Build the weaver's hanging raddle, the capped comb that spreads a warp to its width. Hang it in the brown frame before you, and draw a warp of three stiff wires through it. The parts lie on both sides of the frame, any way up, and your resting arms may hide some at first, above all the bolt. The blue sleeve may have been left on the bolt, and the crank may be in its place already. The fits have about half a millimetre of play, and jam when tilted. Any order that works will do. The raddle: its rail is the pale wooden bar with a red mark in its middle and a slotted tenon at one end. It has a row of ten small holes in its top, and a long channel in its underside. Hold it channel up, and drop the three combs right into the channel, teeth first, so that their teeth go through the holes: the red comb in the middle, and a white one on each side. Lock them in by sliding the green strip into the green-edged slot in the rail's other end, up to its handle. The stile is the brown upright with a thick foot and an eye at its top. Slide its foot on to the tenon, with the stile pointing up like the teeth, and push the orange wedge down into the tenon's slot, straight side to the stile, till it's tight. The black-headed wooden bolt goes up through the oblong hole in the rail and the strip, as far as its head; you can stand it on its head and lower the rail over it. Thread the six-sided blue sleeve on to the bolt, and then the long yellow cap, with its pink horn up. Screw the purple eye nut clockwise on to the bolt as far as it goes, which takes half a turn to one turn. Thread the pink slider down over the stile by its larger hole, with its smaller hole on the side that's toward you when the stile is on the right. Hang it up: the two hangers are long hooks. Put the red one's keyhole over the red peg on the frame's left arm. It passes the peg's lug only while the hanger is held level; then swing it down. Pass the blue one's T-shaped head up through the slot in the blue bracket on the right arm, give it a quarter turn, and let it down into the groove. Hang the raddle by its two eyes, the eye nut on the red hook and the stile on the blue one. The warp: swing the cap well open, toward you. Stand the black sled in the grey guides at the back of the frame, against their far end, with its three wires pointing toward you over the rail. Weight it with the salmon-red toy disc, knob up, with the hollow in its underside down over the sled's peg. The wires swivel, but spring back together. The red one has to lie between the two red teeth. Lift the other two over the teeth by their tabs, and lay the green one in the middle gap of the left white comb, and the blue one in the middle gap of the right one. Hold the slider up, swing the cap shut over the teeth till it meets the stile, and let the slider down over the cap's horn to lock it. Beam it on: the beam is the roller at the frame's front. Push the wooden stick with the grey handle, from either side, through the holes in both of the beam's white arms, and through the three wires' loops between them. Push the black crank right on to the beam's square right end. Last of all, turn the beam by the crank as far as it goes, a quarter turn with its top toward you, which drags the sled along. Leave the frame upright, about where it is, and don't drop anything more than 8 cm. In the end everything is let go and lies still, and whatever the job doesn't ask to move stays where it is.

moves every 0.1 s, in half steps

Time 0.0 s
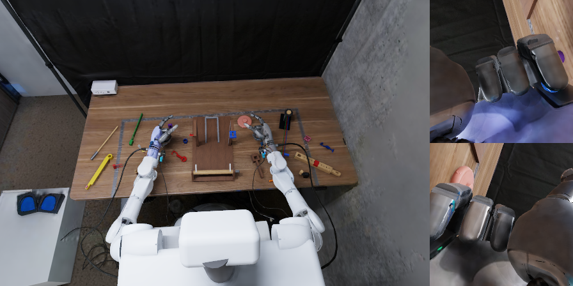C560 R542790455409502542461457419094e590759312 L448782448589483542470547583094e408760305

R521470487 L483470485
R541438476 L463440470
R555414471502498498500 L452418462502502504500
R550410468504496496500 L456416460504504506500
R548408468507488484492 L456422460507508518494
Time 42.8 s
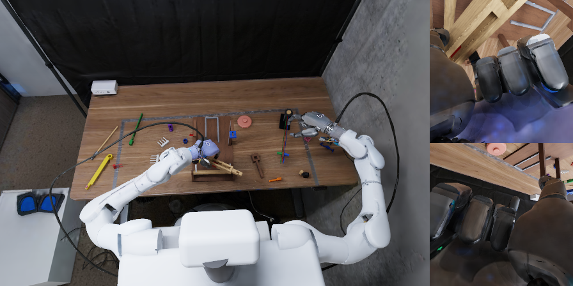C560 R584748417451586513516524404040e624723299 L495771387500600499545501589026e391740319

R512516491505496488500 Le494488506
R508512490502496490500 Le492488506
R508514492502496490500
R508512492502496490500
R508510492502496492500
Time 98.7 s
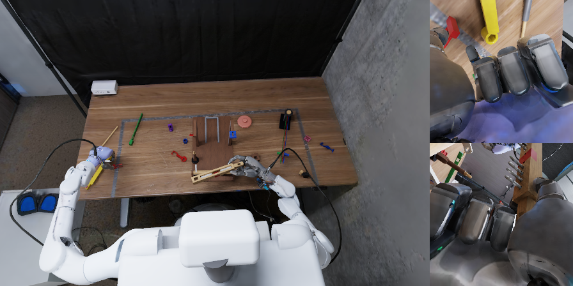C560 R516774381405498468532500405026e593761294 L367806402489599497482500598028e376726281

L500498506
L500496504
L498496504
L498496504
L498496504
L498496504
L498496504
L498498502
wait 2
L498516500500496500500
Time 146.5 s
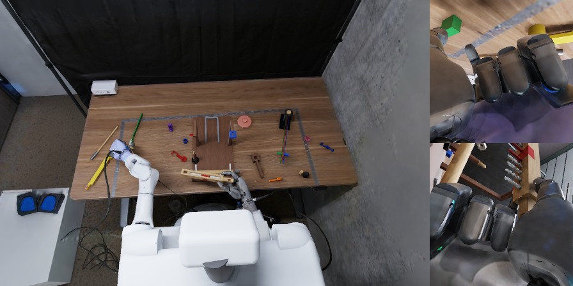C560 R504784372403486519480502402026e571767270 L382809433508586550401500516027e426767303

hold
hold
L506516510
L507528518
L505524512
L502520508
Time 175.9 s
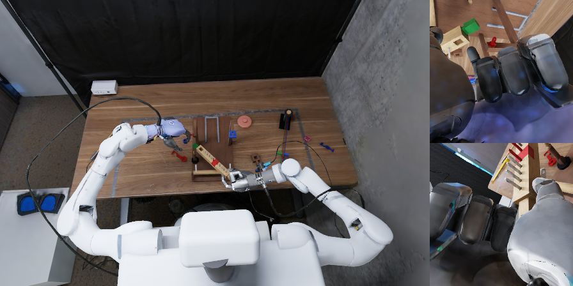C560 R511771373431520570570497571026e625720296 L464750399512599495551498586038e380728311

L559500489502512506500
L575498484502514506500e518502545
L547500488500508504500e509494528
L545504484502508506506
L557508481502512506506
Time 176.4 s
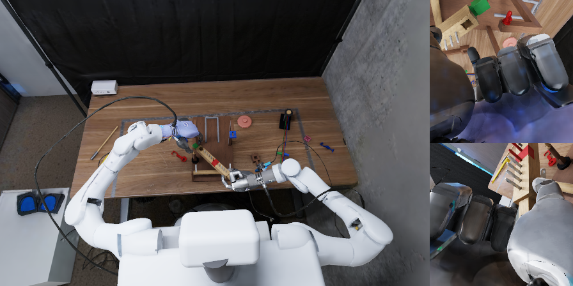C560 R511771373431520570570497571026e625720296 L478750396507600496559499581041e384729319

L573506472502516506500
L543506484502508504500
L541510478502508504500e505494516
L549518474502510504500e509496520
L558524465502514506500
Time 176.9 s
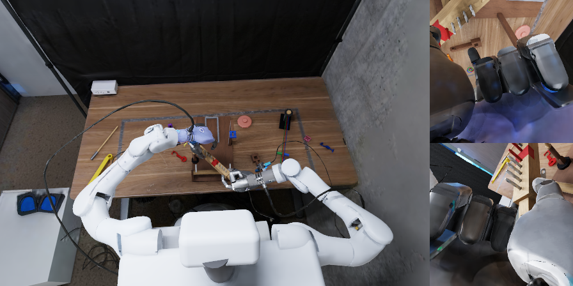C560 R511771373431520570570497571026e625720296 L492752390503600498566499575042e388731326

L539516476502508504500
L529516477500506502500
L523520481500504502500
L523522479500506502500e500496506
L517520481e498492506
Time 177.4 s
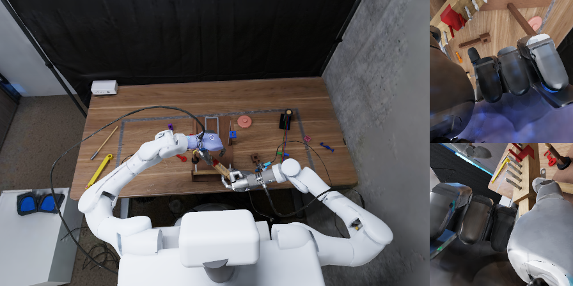C560 R511771373431520570570497571026e625720296 L499756384502600498570500571042e391733328

L511516487500502504500
L508514490
L510510492500504502500
L510510492
L508510492
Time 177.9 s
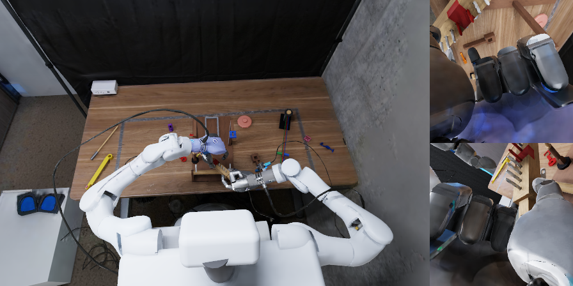C560 R511771373431520570570497571026e625720296 L502759382501600499572500570042e392733329

L508510492500502502500e498494504
L506508494e496492504
L498504500
L496502502
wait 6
L500518500
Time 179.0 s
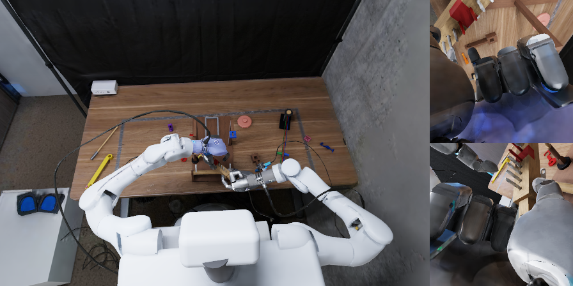C560 R511771373431520570570497571026e625720296 L503760381500600499572501569042e391732329

L500534500
L500532496
L500526496498500498500
L500524500
L498526498
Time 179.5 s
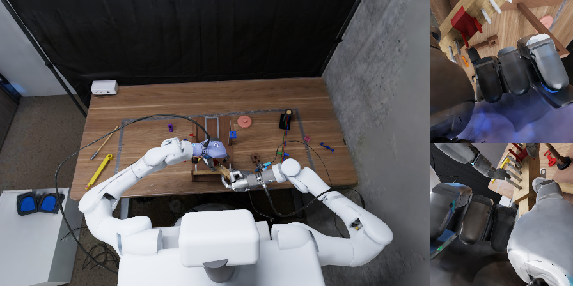C560 R511771373431520570570497571026e625720296 L503766381501600499572500569042e391734327

L498522498
L498514498
L500512500
L500514500
L500518498
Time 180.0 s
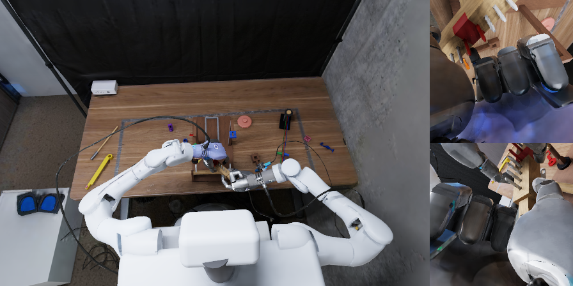C560 R511771373431520570570497571026e625720296 L503769382501600499572500569042e391735326

L500512498
L502506496498498500489
L504502496500498500489
L504502496500500500495
L504500494
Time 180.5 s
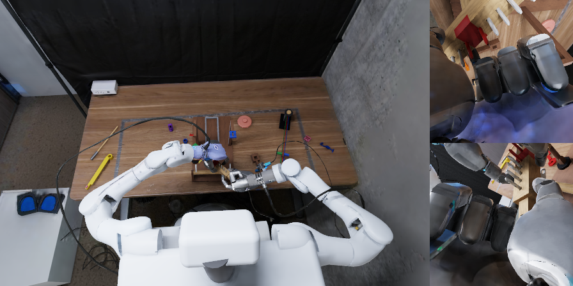C560 R511771373431520570570497571026e625720296 L503771381501600498572500570034e391736325

L504500496
L504500498
L502500498
hold
L502500498500500500466
L502500498500500500466
L502500498500500500476
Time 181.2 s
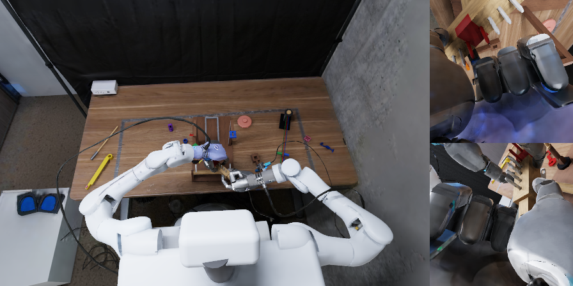C560 R511771373431520570570497571026e625720296 L503771381501600498572501570026e391736325

L502500498500500500476
L502500498500500500476
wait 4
R500500500500500500514
R500500500500500500508
R500500500500500500506
hold
hold
hold
R502496500498500500510
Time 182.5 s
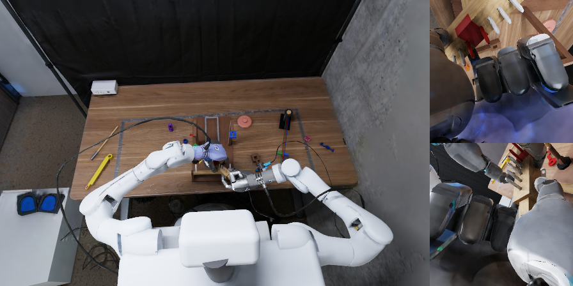C560 R511770373431520570570497571032e625720296 L503771381501600498571501570026e391736325

R502494500498500500510
R502496500500500498506
hold
hold
hold
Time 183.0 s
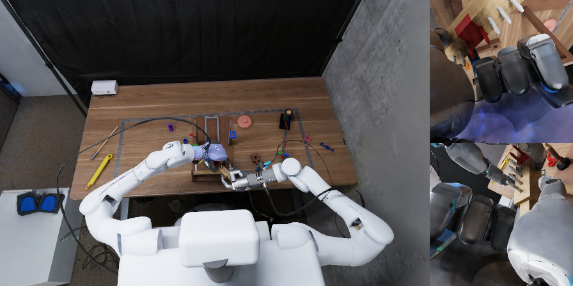C560 R511770373431520570571497571039e625719295 L503771381501600498572501570026e391736325

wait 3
R513496487
R527490473
R538502462496506498500
R544514458492512496500
R542534456486518495500e502486426
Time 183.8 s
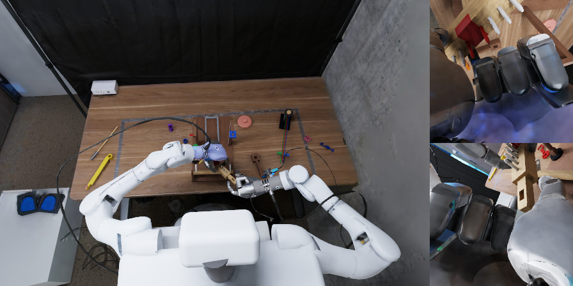C560 R519771366436525573574498567039e626719283 L503771381501600498572501570026e391736325

R538544462482524493500e503476436
R523534473486518495500
R523534475484516495500
R533544472480522493500e500478464
R523534477486516495500e503474476
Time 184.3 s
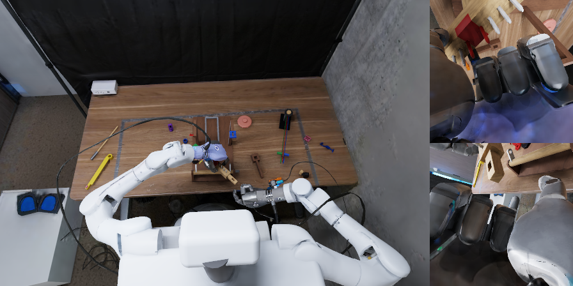C560 R527782359451539578585502552039e626714272 L503771381501600498572501570026e391736325

R525534477484516495496
R535544478478520493500
R527532483484514495500
R528530491484512493500e506480504
R542542494476518491500e507478514
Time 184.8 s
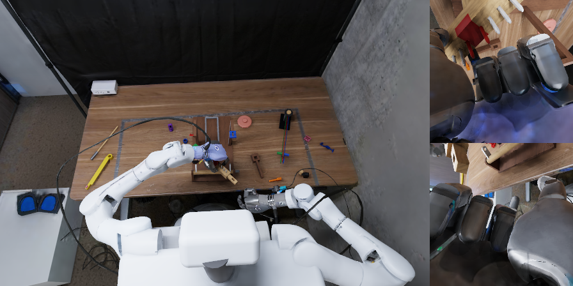C560 R532789355462551577591505541037e626711269 L503771381501600498572501570026e391736325

R553548513475516489494
R552542533477512489494
R544528538483508489500
R538524546488506491500
R533522556490504494500e501502562
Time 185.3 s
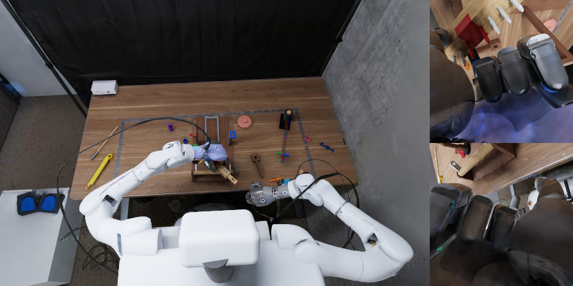C560 R543798361475568569595503532030e628708282 L503771381501600498572501570026e391736325

R535522564492504494500e499500568
R531520566494504496500
R529520567
R529522567498504498500
R529524565
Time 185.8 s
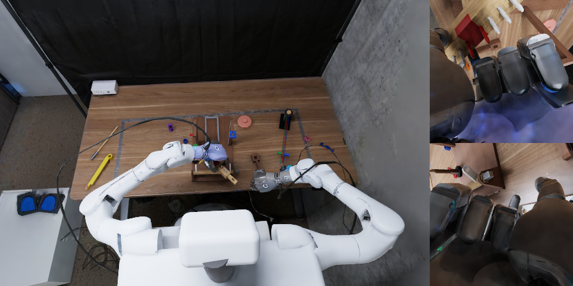C560 R551803379479572567596501529030e627706300 L503771381501600498572501570026e391736325

R525524565498504498500e493562530
R521522563
R508512542500504500500
R508508534
R508512532500504502500e488542505
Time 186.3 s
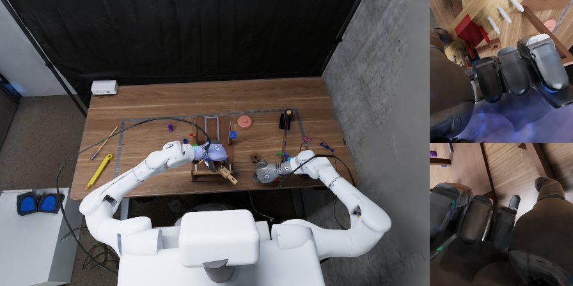C560 R555807390481572567596500527030e625717305 L503771381501600498572501570026e391736325

R509512530e488540505
R507508526502504500500
R505504522
R501508514
R503506514
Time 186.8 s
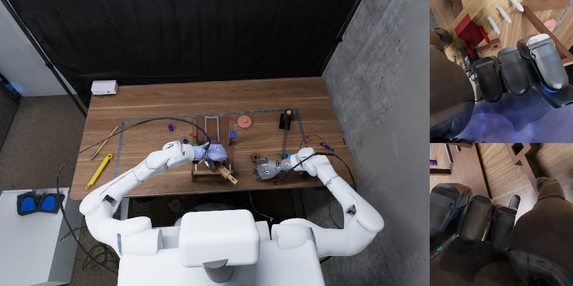C560 R557809396483571568597499525030e623723307 L503771381501600498572501570026e391736325

R503506514
R503506514500502502500
R502506510
R500504506
hold
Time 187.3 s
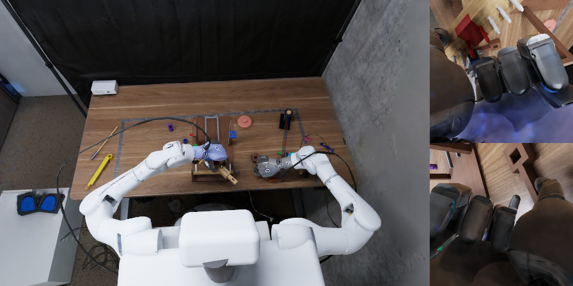C560 R557810399483571568597500524030e621725308 L503771381501600498572501570026e391736325

hold
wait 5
R495512512
R493524522
R495518516
R497516514
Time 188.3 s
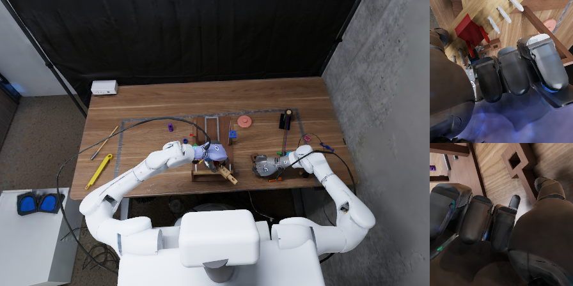C560 R556814402483571568597500524030e619729311 L503771381501600498572501570026e391736325

R497516516e497496518
R495516512e499492518
R502512510
R500512508
R498512510
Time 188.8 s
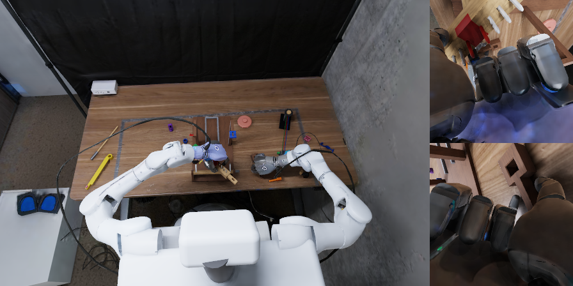C560 R555817405483571568597500524030e618729315 L503771381501600498572501570026e391736325

R498510510
R498508506502502500487e504490508
R498508500502500500487e506484506
R502506494
R502502496
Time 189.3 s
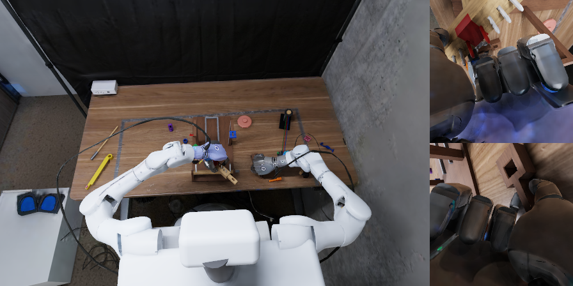C560 R554819406483571569597500524016e618729316 L503771381501600498572501570026e391736325

R504500500
hold
R502500500500502498484
R502498500500502498484
R502498500500500500494
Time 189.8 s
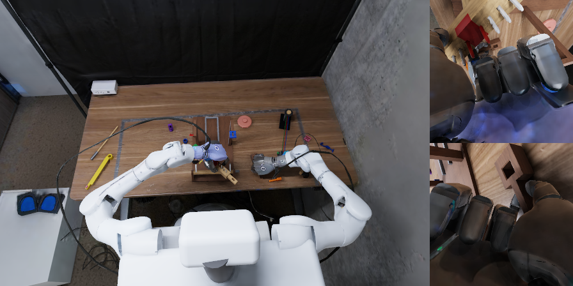C560 R554819406483571569597500524008e618728316 L503771381501600498572501570026e391736325

R502500500500500500495
R502500500500500500495
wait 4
R502484500
R502470500
R500460502
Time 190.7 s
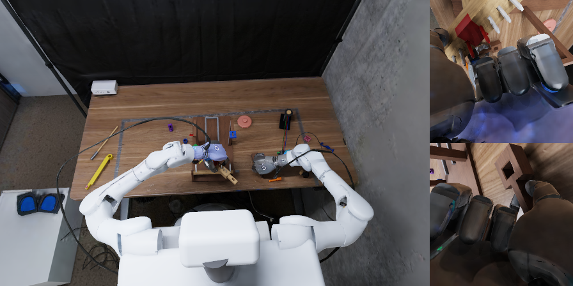C560 R555815405483571568597500524008e619727316 L503771381501600498572501570026e391736325

R500460502
R500474502
R500490502
hold
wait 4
R490494492492512508495 L502510504502488500490
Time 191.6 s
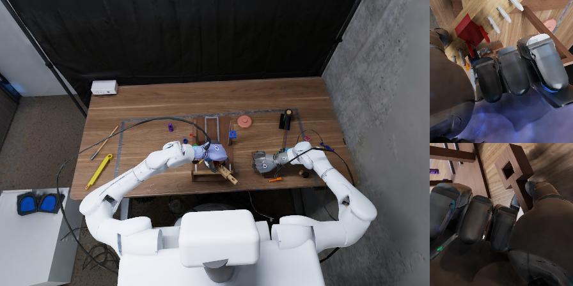C560 R554811405484571568598501522008e620724315 L503771381501600499570500571026e392737325

R479488483485522517495 L502520506502474502490
R477484479483526521495 L506524496500470502490
R483486479483526521495 L510520492500470502490
R485484479483526523495 L510520494502470502490
R487484479483526523495 L512522493502470500490
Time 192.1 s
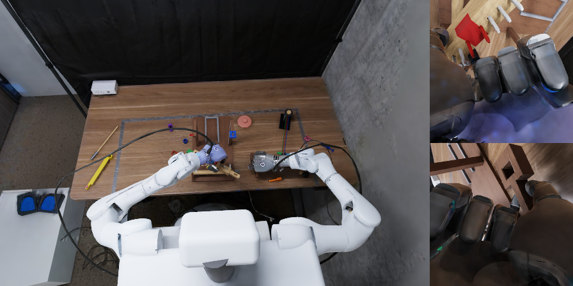C560 R549807401484578561598520500008e622724310 L503776384498600502550500587026e395744321

R491482480483526521495 L511516488498484500490
R491482482483526521495e502512464 L509508486
R493484482483526523495e500520458
R493482480483526525495
R499482482483526523495 Le492488508
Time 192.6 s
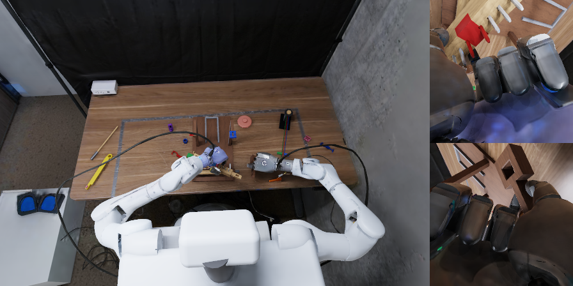C560 R547801396480583551587539470008e623725300 L504778383498600500544500590026e398747320

R499482482483526523495 Le492486510
R499482480483524523495e496520452
R499482480483524525495e493528448
R501480480483526525495
R503480482483526523495
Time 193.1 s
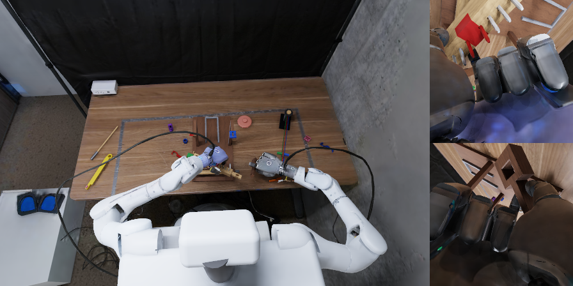C560 R546796391472586543567549445008e622728289 L504778383498600501544500590026e397745321

R503482480483524523495
R503480480483524525495
R503480480481526525495 Le492488506
R503480480481526523495 Le492488508
R501480480481526523495
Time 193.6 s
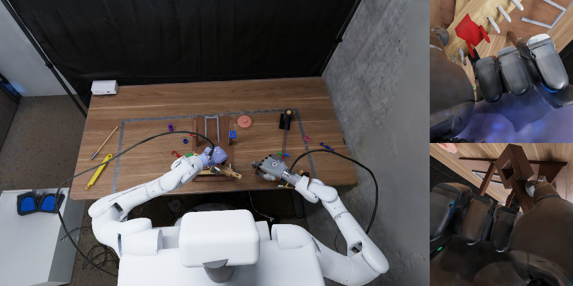C560 R547791387462585536541550424008e620730276 L504778383498600501543500590026e396744322

R501478478483524523495
R499478478483524523495
R499478478481526523495
R495478478481526523495
R495476478481524523495
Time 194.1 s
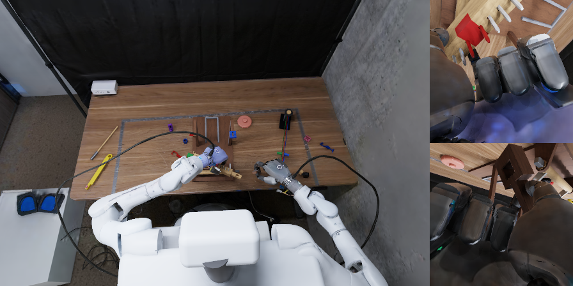C560 R546785382452582532513542410008e616731260 L504778383498600501544500590026e396744322

R491474478481526523495
R491474478483526523495 Le494490506
R485474473483526523495 Le494488506
R483474475481526521495
R477472475481526521495
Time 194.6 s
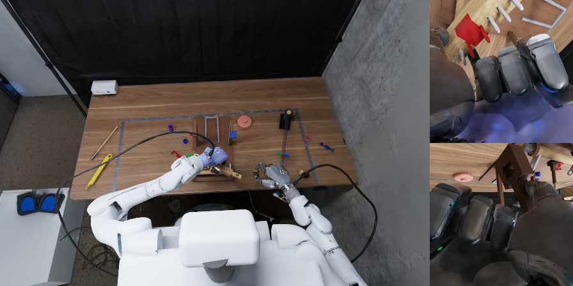C560 R544779376444577531483526405008e608730245 L504778383498600501544500590026e395742323

R471470473481526523495
R467470472483526521495
R467474476485522517495
R473480481489516513495
R479484485492514510495
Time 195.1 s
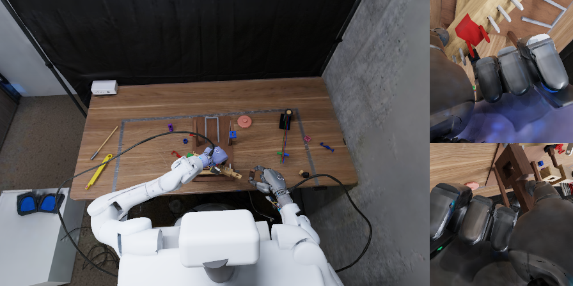C560 R538773372440573533463511408008e599729234 L504778383498600501544500590026e395742323

R483488489494512508495
R482488491494508508495
R484490491496508508495 Le494490506
R486492491496508506495 Le494490506
R486492491496508506495
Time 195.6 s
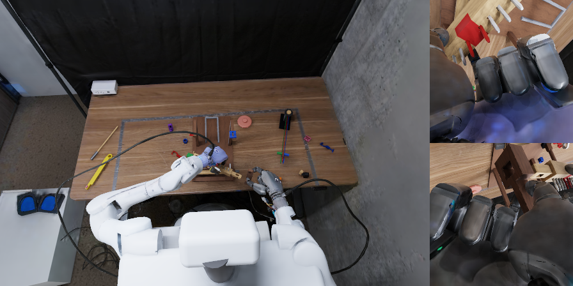C560 R535771369438571534455504411008e594728230 L504778383498600501543500590026e395741324

R488492493496508506495
R492494496496506504495
R496498498
hold
hold
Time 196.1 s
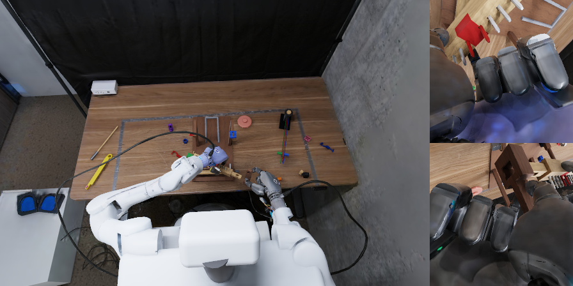C560 R533770369438570535452501412008e592729229 L504778383498600501544500590026e395741324

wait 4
R496500502
R490502506
R490500506
R488500505
R488502507
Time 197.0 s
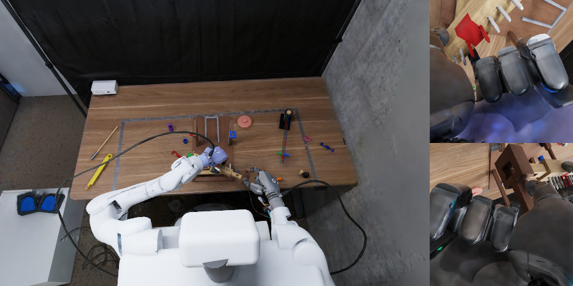C560 R532770369438570535451501413008e592730230 L504778383498600501544500590026e395741324

R490500506
R496500502
hold
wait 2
R494500502500500498495
R490498506
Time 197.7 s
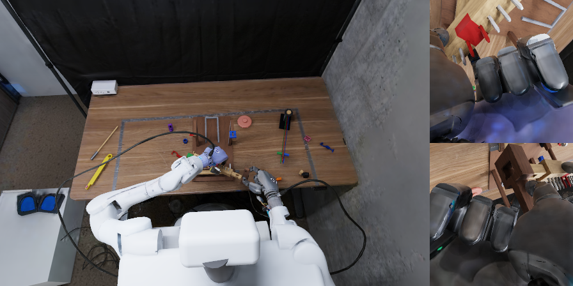C560 R531771370439571535451501413008e592732231 L504778383498600501544500590026e395741324

R486496505
R486496505
R488498505
R486498505
R490500504
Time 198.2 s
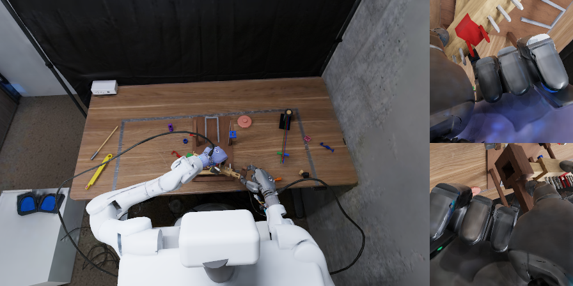C560 R529770372439571535451501413008e591735233 L504778383498600501543500590026e395741324

R494498500
hold
hold
R490500504
R482500507
R476500509
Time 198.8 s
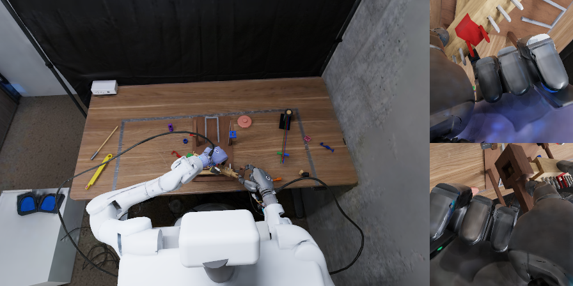C560 R526770373439571535451501413008e591737235 L504778383498600501543500590026e395741324

R475500511
R475498511
R478498509
R484500505
R486500505
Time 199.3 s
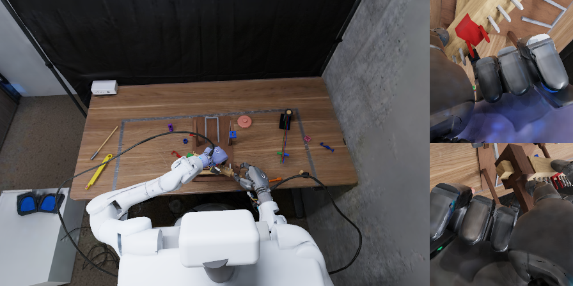C560 R522770375439571535451501413008e589742238 L504778383498600501544500590026e395741324

R486500505e484514503
R486500505e482512501
R488500505
R488500505
R492500504
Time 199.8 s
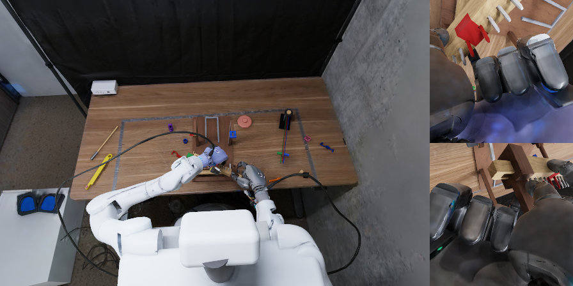C560 R519770376439571535451501413008e587745240 L504778383498600501544500590026e395741324

R496500500
hold
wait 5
R498500500502500500514
R498500500502500500508
hold
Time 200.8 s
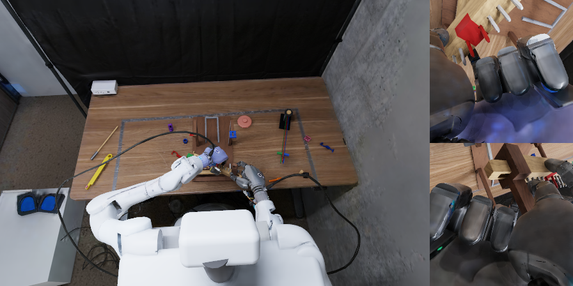C560 R518770376439570536452502413013e586745239 L504778382498600500544501590026e395741324

R504502502
R504502502
R504502500
R506502498500502500510
R508504496500502500510
R508504498498502500506
R508502502
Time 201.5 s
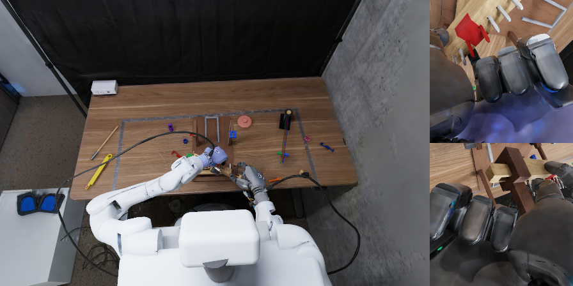C560 R518770375438570535451501413021e586744239 L504778383498600501544500590026e395741324

R506500502
R506498502
R506498502
R506498502
R504498502
R504500502
R506500502
R506500502
R504500502
R506500502
R506500504
R522496491
R541492480
R550486460498500506500
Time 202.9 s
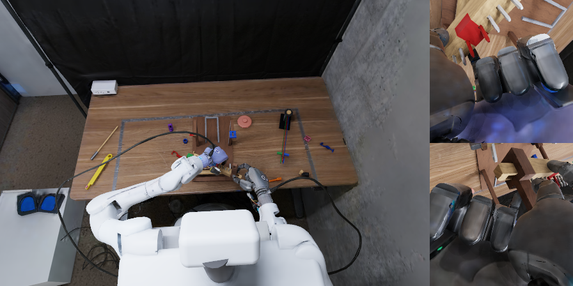C560 R522769372437569535451500413021e588738234 L504778382498600501544500590026e395741324

R547482446495500514500
R538488456495502512500
R534486456493502518500
R529478445491500526500
R528486455491502518500
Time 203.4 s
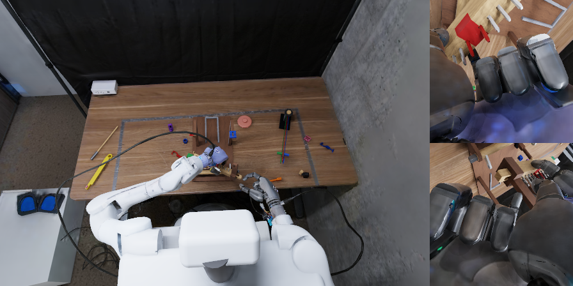C560 R529764359425558531453485413021e588718221 L504778383498600501544500590026e395741324

R524490455489502519500
R521480447485500529500
R523482449480498531500
R520484455481498529500
R516484463481500529500
